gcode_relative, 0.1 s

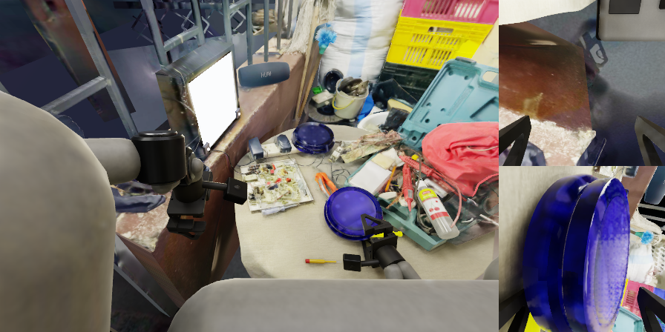R 420 -263 53, 94 16 -30, 26 24 94, 88. L 343 181 236, -2 0 -100, -100 0 2, 89. Base. Camera 62 61 697, 68 1 -73, 1 -100 -1

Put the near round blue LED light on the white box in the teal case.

T1 G91 G1 X0.0 Y0.0 Z0.0 A0.0 B0.0 C0.0 S86.0
